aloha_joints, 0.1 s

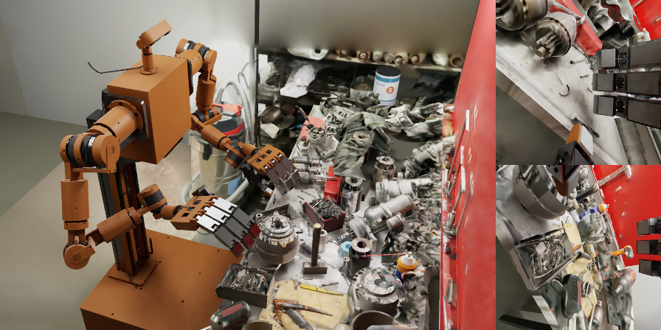R joints 102 -63 -130 -117 -88 70 101, 465 -356 209, 55 25 -80, -37 93 3, 114, tips -129 -32 147, -226 -161 109, -205 -195 105, -177 -220 91. L joints -77 -83 -69 95 -140 -35 -16, 462 106 27, 35 10 -93, 93 7 35, 35, tips -134 64 125, -131 103 125, -107 130 125, -83 154 113. Camera 915 -1471 1281, -28 78 -56, 94 34 0
[-1.341, -1.453, -1.211, 1.654, -2.447, -0.617, -0.284, 0.29, -0.134, 0.064, 0.125, -0.131, 0.103, 0.125, -0.107, 0.130, 0.125, -0.083, 0.154, 0.113, 1.774, -1.094, -2.270, -2.042, -1.535, 1.215, 1.760, 1.00, -0.129, -0.032, 0.147, -0.226, -0.161, 0.109, -0.205, -0.195, 0.105, -0.177, -0.220, 0.091]

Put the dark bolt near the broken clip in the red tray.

[-1.253, -1.543, -1.231, 1.692, -2.432, -0.584, -0.194, 0.34, -0.134, 0.063, 0.126, -0.135, 0.108, 0.126, -0.112, 0.135, 0.126, -0.087, 0.159, 0.114, 1.774, -1.094, -2.270, -2.042, -1.535, 1.215, 1.760, 1.00, -0.130, -0.032, 0.146, -0.225, -0.161, 0.110, -0.204, -0.194, 0.105, -0.176, -0.220, 0.091]
